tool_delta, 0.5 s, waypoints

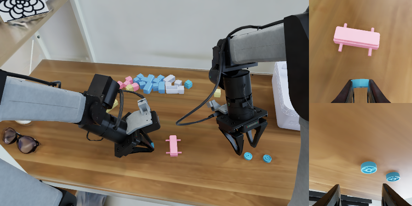R 195 510 322, 19 89 -41, 90 1 43, 44. L -48 524 341, 68 73 5, 14 -6 -99, 17. Camera 554, -4 73 69, 100 6 0

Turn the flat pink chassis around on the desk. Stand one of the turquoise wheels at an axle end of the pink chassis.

R498509510497497494501 L517502510487514519495
